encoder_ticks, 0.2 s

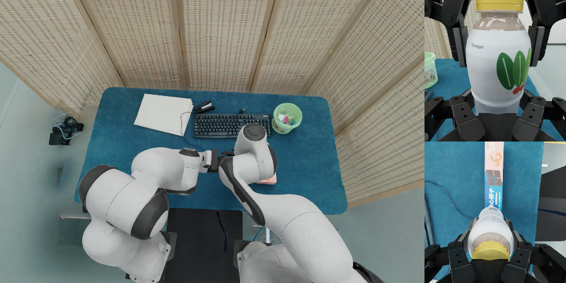R joints 23 -23 -4 -151 -1 128 62, 373 -119 232, 0 0 -100, -100 -6 0, 59. L joints -23 10 -2 -147 -109 114 112, 374 -126 169, 4 -97 -25, -100 -4 0, 52. Camera 65 -10 1181, 39 2 -92, 10 -99 2
2311,1789,2007,333,2031,3504,2755,59,1786,2165,2031,381,806,3345,3324,52

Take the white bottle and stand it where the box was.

2308,1787,2012,331,2034,3505,2756,19,1785,2163,2030,381,800,3349,3324,85
